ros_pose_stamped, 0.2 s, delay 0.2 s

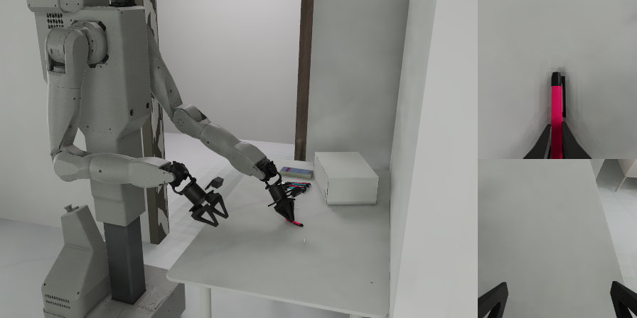R 597 -289 149, 79 -8 -61, 0 -99 12, 89. L 758 47 15, 56 -21 -80, -35 -94 0, 9. Base. Camera 1138 -1573 869, -33 88 -34, 94 35 0
right_pose: {position: {x: 0.5966, y: -0.2891, z: 0.1493}, orientation: {x: 0.897, y: 0.026, z: 0.437, w: 0.055}}
right_gripper: {position: 0.0891}
left_pose: {position: {x: 0.7582, y: 0.0467, z: 0.0149}, orientation: {x: 0.933, y: -0.171, z: 0.311, w: 0.056}}
left_gripper: {position: 0.0091}
base: {forward: 0.0000, left: 0.0000, turn_left: 0.000}

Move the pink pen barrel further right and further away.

left_pose: {position: {x: 0.7632, y: 0.0399, z: 0.0141}, orientation: {x: 0.933, y: -0.167, z: 0.315, w: 0.059}}
left_gripper: {position: 0.0000}
